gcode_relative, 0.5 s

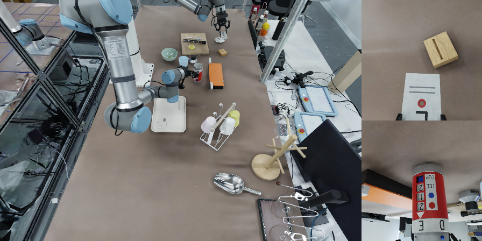R 441 -90 143, 49 76 -43, -84 54 1, 87. L 700 461 111, 28 -31 -91, -96 -10 -26, 50. Camera 413 -1138 1000, -3 58 -81, 100 6 0

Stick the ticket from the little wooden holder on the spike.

T1 G91 G1 X0.0 Y0.0 Z0.0 A0.0 B0.0 C0.0 S87.6
T2 G91 G1 X-7.1 Y6.1 Z1.3 A-2.0 B1.3 C2.6 S10.3
